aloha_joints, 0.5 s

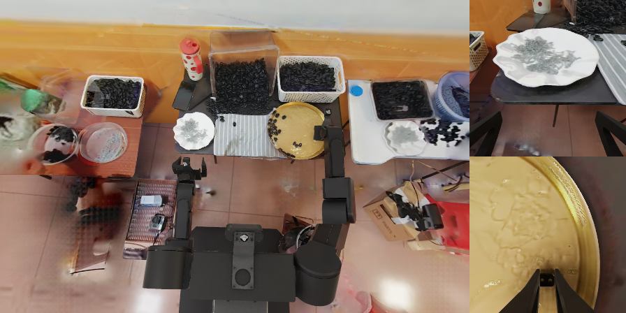R joints -40 28 18 -59 -32 0 69, 593 -370 20, 42 0 -91, -1 -100 0, 16. L joints -5 -4 1 104 5 0 -33, 439 219 22, 92 -2 -39, -1 -100 2, 99. Camera 50 34 1208, 33 -1 -95, 3 -100 2
[-0.082, -0.071, 0.009, 1.822, 0.091, 0.000, -0.570, 0.99, -0.692, 0.481, 0.308, -1.031, -0.564, -0.003, 1.212, 0.16]

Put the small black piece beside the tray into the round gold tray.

[-0.044, -0.067, 0.003, 1.862, 0.086, 0.002, -0.719, 0.59, -0.695, 0.481, 0.308, -1.031, -0.564, -0.003, 1.212, 0.35]
